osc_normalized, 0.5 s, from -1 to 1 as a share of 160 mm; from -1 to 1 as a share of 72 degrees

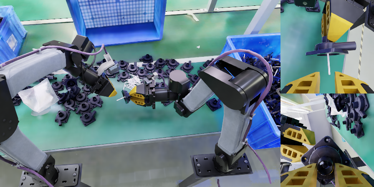R 254 1 130, 7 99 -7, -18 -6 -98, 17. L 257 72 162, -17 -70 -69, -85 -25 46, 14. Camera -126 -2 719, 55 -4 -84, -7 -100 0

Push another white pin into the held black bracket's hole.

[-0.019, 0.007, 0.001, -0.001, 0.000, 0.013, 1.00, 0.001, 0.041, 0.018, -0.006, 0.001, -0.002, 0.69]
